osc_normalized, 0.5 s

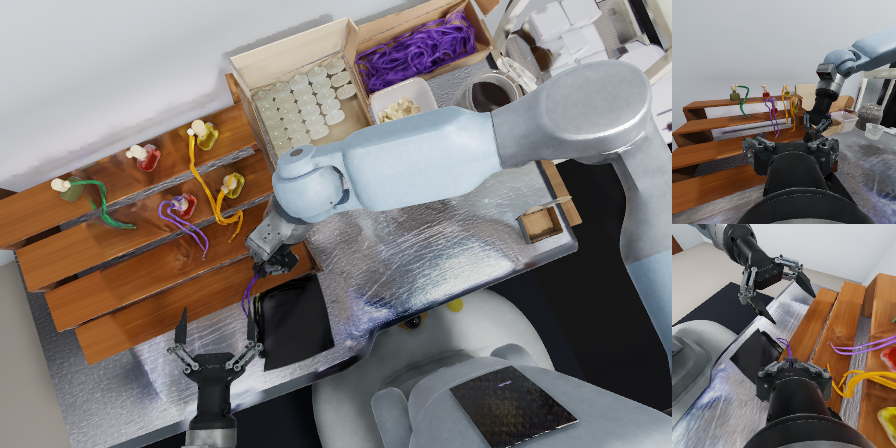R 325 252 101, -28 48 -83, 85 52 1, 5. L 299 318 187, 92 -28 -27, -29 -96 0, 104. Camera 281 113 1021, 9 -3 -100, -34 -94 0

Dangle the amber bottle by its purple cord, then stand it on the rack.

[-0.003, 0.002, -0.003, 0.002, 0.004, -0.003, 0.63, 0.000, 0.000, 0.000, 0.000, 0.000, 0.000, -1.00]
